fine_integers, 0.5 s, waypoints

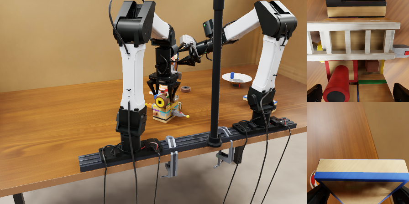R 391 -84 209, 57 71 -41, 72 -21 66, 63. L 217 55 101, -1 -2 -100, -81 -58 2, 72. Camera -722 420 517, 87 -30 -40, -33 -95 -1
39060,-8395,20903,-17190,-19428,-16850,6340,21707,5544,10051,27714,-14280,73,7247

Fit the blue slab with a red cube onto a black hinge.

39050,-8398,20928,-17183,-19433,-16848,2292,21405,5703,6585,27866,-14247,-41,7378
